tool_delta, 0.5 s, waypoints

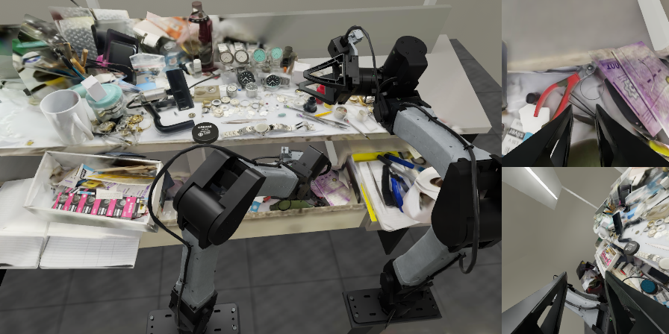R 118 419 577, -100 -3 1, -3 88 48, 55. L 104 773 565, 1 80 60, 100 1 -3, 33. Camera 812, 0 77 64, 100 0 0

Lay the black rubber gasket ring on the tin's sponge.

R500500500500500500499 L510515505500507499499
